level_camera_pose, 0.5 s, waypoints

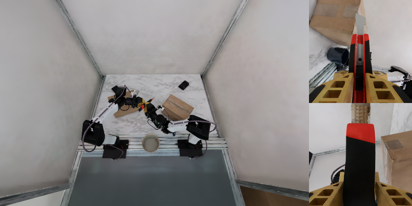R -59 755 406, -56 -7 83, -23 97 -7, 38. L -75 752 424, 96 27 4, 26 -96 7, 13. Camera 984, 1 87 49, 100 -1 0
R485689352444493583477597493038 L481688356596527504526404507013

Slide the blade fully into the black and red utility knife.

R485689352444493583477597493000 L482688355596526503526404507002
